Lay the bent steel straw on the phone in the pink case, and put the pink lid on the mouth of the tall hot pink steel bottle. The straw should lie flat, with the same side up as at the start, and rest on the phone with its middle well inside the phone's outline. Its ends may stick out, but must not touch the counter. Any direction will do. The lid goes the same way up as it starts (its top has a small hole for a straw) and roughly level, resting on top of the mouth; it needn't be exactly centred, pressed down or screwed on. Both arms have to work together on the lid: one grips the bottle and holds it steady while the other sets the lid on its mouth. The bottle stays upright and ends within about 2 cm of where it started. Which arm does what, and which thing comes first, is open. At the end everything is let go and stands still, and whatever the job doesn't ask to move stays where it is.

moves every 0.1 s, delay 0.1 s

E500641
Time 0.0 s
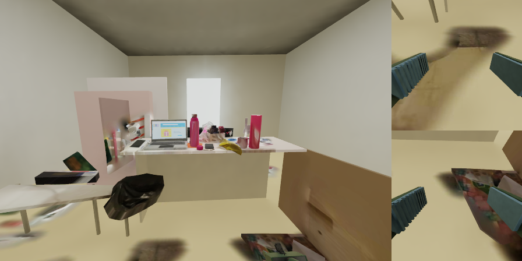C509 R605688399502564577600496501086e609659262 L401706385499566576600498504086e399661246 E500517

R503498501 L497501498 E500641
R503498501 L497501498 E500595
R502499501 L498501499 E500526
hold
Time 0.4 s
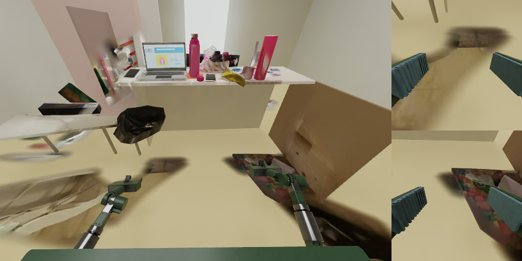C537 R605683394502564576600496501086e609654257 L401701381499566576600498503086e398656242 E500538

hold
R491484497498495498500 L509479499501504499500
R482469494496490497500 L519458499503508498500
R480463494496489497495 L522452500504509499500
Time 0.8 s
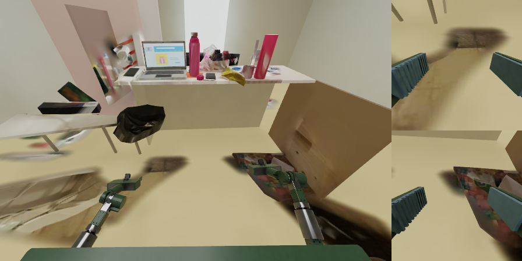C537 R601677392498567574599494508086e611653259 L404692381504564577600496498086e395656242 E500538

R480463493496489496495 L522453499503508499500
R481463493497489496500 L522452499503508498500
R481464493496489497500 L522451500503509498500
R480463494496489497495 L522452500503509498500
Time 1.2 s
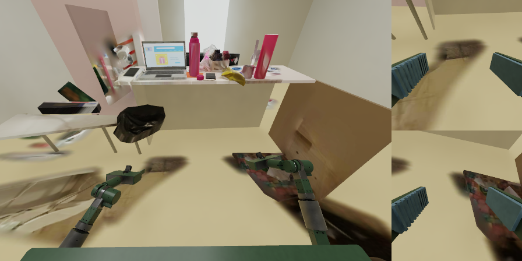C537 R593661389489572569596490526082e614650268 L414672380515560578599494485086e388655245 E500538

R480463494496489496495 L521452499504509498500
R480463493496489496495 L522451499504509498500
R480462494497489496500 L522451500503508498500
R480463494496489496500 L522451501503508499500
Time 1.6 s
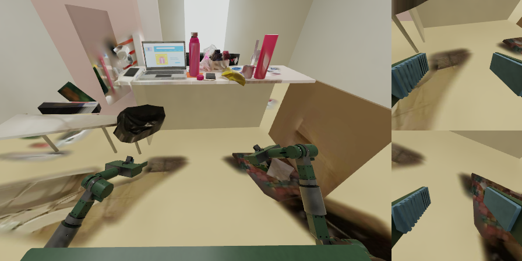C537 R584645385482577562589486543074e615644282 L424651380527556578596492472086e382652254 E500538

R480463494496489497500 L522452500504509499500
R480462494497489497495 L522451500504509498500
R480463493496489496495 L521451499503509498500
R480463493496489496500 L521451500504509498500
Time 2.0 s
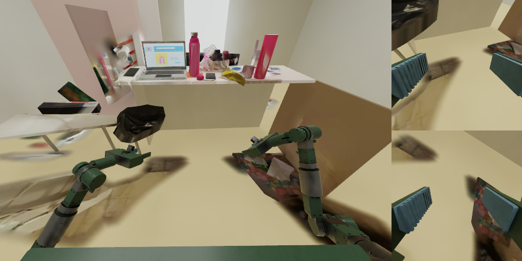C537 R576630382477582553580485558070e614635297 L434630379540551576591492459086e379647267 E500538

R479462493496489497500 L522451500504509498500
R479462494496489497494 L522451500503508499500
R480462494497489496494 L522450500503508499500
R480462493497489496500 L523450500504509498500
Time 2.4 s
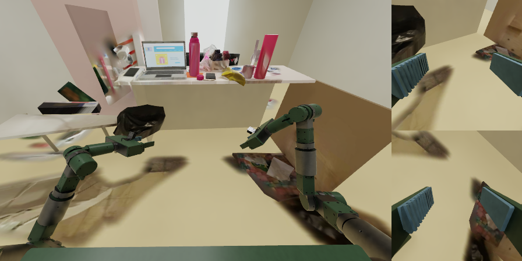C537 R567614379474586543568485572065e610622312 L443608379551546573584492447086e377640283 E500538

R479462493496489497500e494461531 L523450499504509498500
R479462493496489497495e495460528 L522450499504509498500
R480461493496488496495 L522449500504509498500
R480462493496488497500 L522450500503508498500
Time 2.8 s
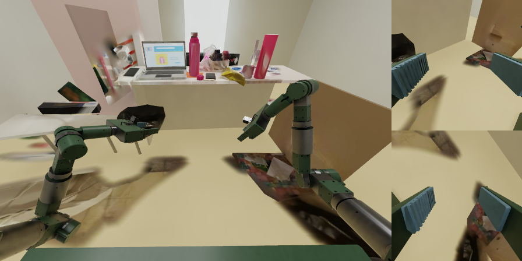C537 R558598375472590532554487583061e606606323 L453587378562540568576493435086e378629298 E500538

R479463493497489497500 L522450499504508498500
R479466493500489500495 L522450499504509498500
R489476496497494497495 L513470500502505499500
R488479496499494499500 L513469499502505499500
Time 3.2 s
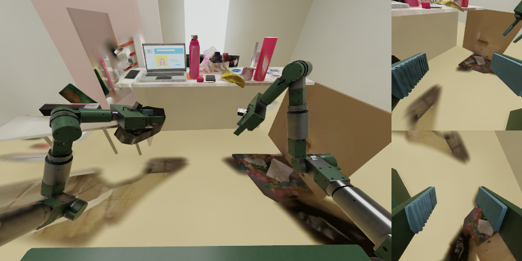C538 R551592373470592526541488590056e601598328 L462575378570535562568494427086e380623307 E500538

R491482496498495498500 L510478499501504499500
R498490498496499496500 L503491500
R491482497498495499500 L509478499501504499500
R491482497498495498500 L509478499501504499500
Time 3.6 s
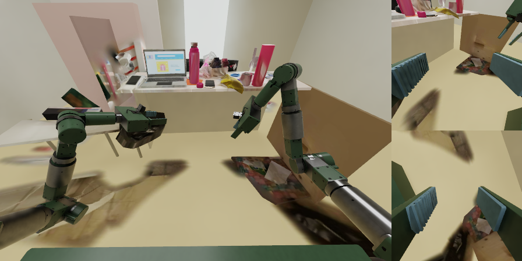C538 R547595371471594520534490594056e599598328 L465577377573534558564495423086e381624306 E500538

R488479495499494499500 L513469500502505499500
R491482496497495498500 L510478500501504500500
R488479496499494500494 L512469499502504499500
R491481497497495497494 L510478499501503499500
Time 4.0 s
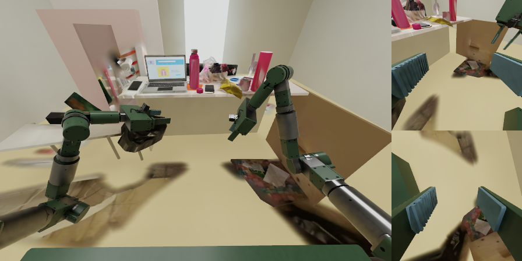C538 R543597369471595516526492596052e597598328 L470577378577532555559496419086e382624307 E500538

R489479495499494499500 L513470500502505499500
R491482496498495498500 L510478499501504499500
R497490499497498496500 L503490500
R491482497499495499500 L510478499501504499500
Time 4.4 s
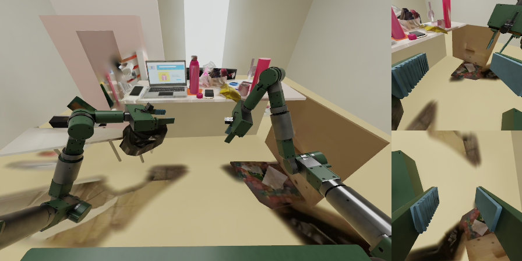C538 R540601368474596511520494598051e594598328 L474578377580530552555497416086e384624307 E500538

R492482496498495498500 L509478499501504499500
R489479496498494499500 L512469499502505499500
R491481497497495497500 L510478499501504499500
R488478495499494499495 L513469500502505499500
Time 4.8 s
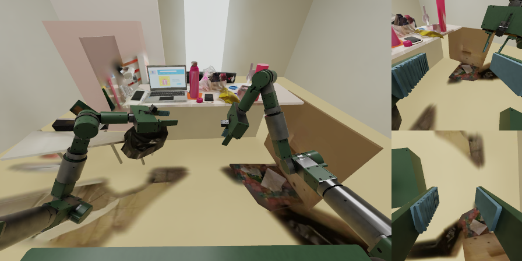C538 R535603366475597506511496599051e591599328 L479577377584527547549499413086e385625307 E500538

R491481496497495496495 L510478499501504500500
R488479495498494499500 L512469499502505499500
R491482497498495498500 L510477499501504499500
R497490499497498495500 L503491501
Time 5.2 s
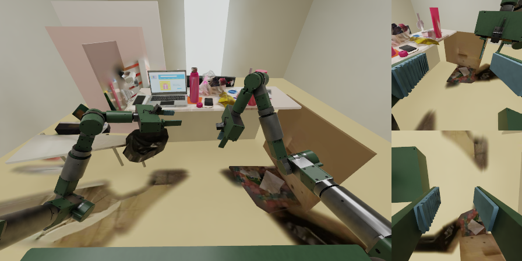C538 R531606365476597502503499600046e588600328 L483576376587525542543500410086e386626308 E500538

R500495500498500497500
R500497500
hold
hold
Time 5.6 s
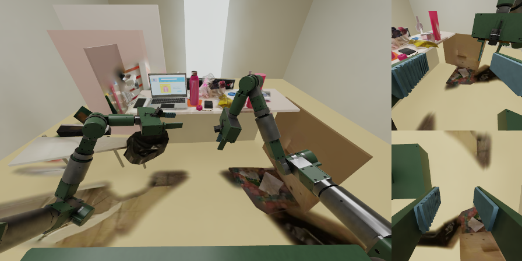C538 R531608365479598500502500600046e587599329 L484580376588526541543500409086e386626307 E500538

hold
B505500501
B510500501
B515500500
B518500500
B519500500
B519500500
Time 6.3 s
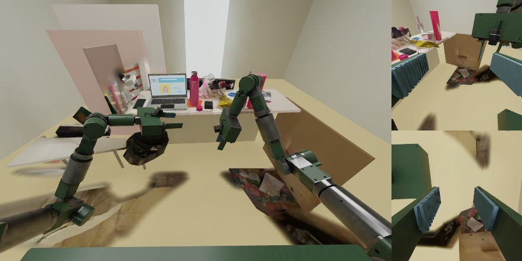C538 R531608365479598500503500600046e587599328 L484580376588526541543500409086e386626306 E500538

B519500500
B519500500
B519500500
B519500500
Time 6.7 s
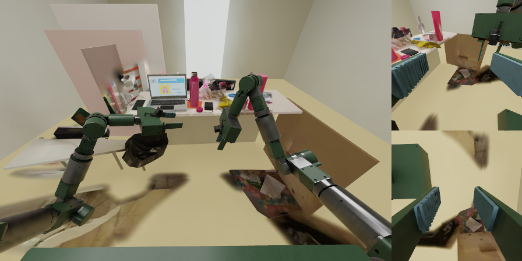C538 R531608365479598500503500600046e587599328 L484580376588526541543500409086e386626306 E500538

B520500500
B520500500
B520500500
B519500500
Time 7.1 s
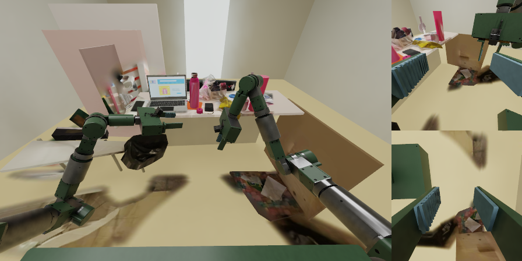C538 R531608365479598500503500600046e587599328 L484580376588526541543500409086e386626306 E500538

B519500500
B519500500
B519500500
B519500500
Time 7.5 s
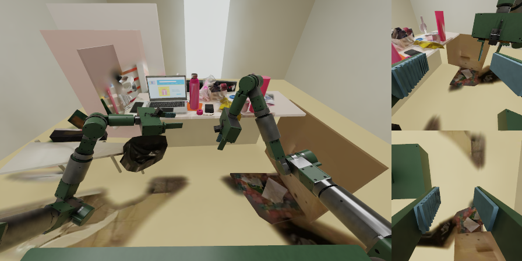C538 R531608365479598500503500600046e587599328 L484580376588526541543500409086e386626306 E500538

B519501500
B519501500
B519501500
B519501500
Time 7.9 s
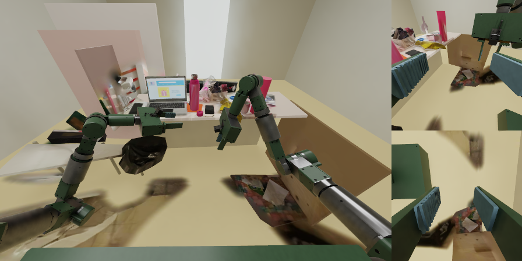C538 R531608365479598500503500600046e587599328 L484580376588526541543500409086e386626306 E500538

B519501500
B519501500
B520501500
B520501500
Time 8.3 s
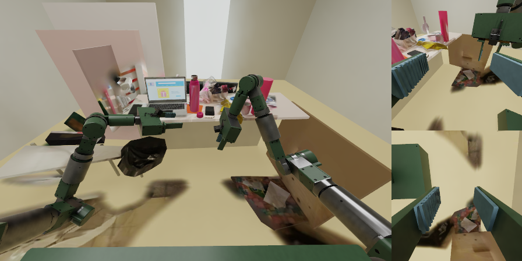C538 R531608365479598500503500600046e587599328 L484580376588526541543500409086e386626306 E500538

B520501500
B519501500
B519501500
B519501500
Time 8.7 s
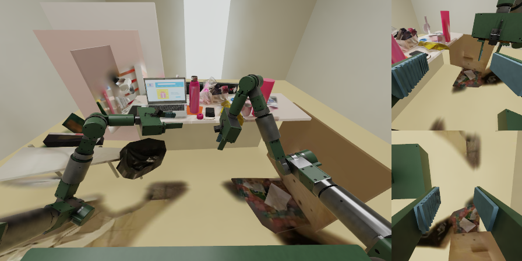C538 R531608365479598500503500600046e587599328 L484580376588526541543500409086e386626306 E500538

B519501500
B519501500
B519501500
B519501500
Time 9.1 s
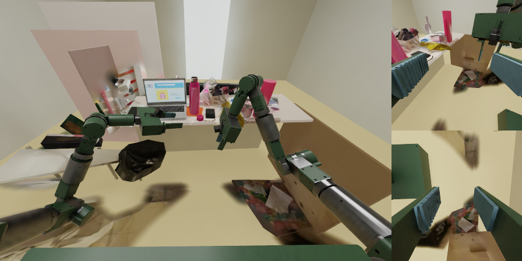C538 R531608365479598500503500600046e587599328 L484580376588526541543500409086e386626306 E500538

B519501500
B519501500
B519501500
B519501500
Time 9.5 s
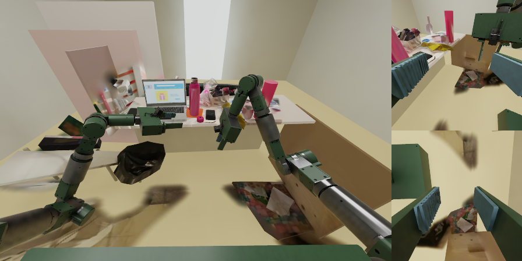C538 R531608365479598500503500600046e587599328 L484580376588526541543500409086e386626306 E500538

B520501500
B520501500
B520501500
B519501500
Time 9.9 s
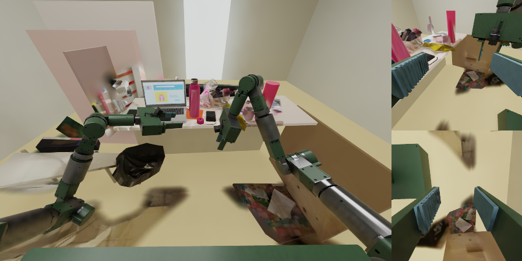C538 R531608365479598500503500600046e587599328 L484580376588526541543500409086e386626306 E500538

B519501500
B519501500
B519501500
B519501500
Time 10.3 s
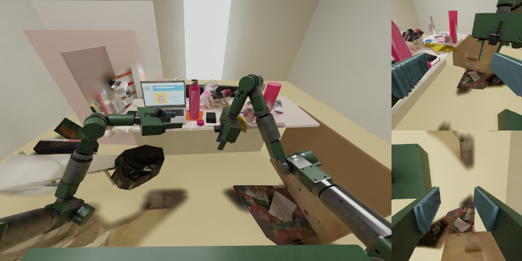C538 R531608365479598500503500600046e587599328 L484580376588526541543500409086e386626306 E500538

B519501500
B519501500
B519502500
B519502500
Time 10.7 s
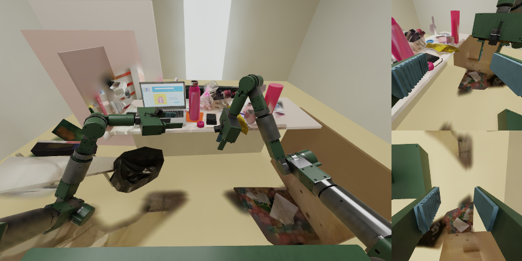C538 R531608365479598500503500600046e587599328 L484580376588526541543500409086e386626306 E500538

B520502500
B520501500
B520501500
B519501500
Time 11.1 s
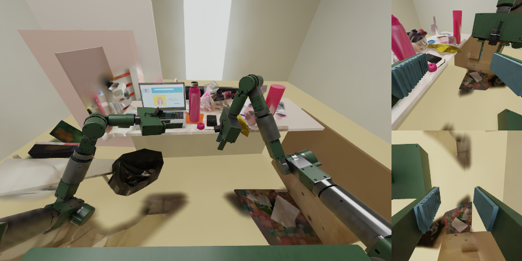C538 R531608365479598500503500600046e587599328 L484580376588526541543500409086e386626306 E500538

B519501500
B519501500
B519501500
B519501500
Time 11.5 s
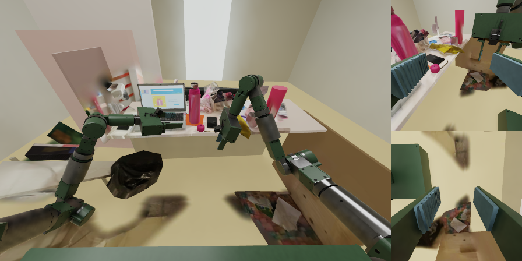C538 R531608365479598500503500600046e587599328 L484580376588526541543500409086e386626306 E500538

B519501500
B519501500
B519501500
B519502500
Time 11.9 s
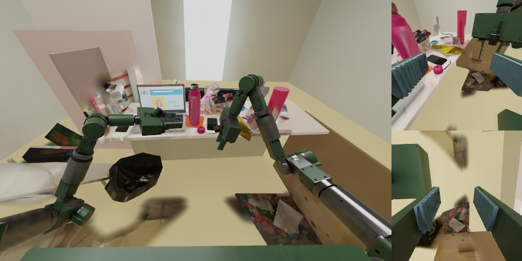C538 R531608365479598500503500600046e587599328 L484580376588526541543500409086e386626306 E500538

B519502500
B519502500
B520501500
B520501500
